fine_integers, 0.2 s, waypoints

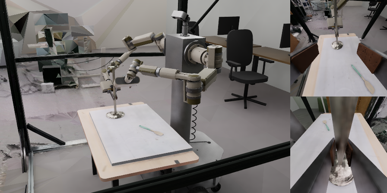R 447 -254 150, -7 86 -50, 100 8 -1, 18. L 456 40 333, -7 -86 -50, -100 9 -1, 83. Camera 901 1677 880, -32 -88 -34, -94 34 0
44654,-25434,15009,-15107,-16341,-8635,1793,45611,3993,33304,15022,-16436,8712,8314

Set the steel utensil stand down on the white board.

44654,-25434,15009,-15030,-16461,-8647,4144,45659,4004,33231,15025,-16448,8726,8380
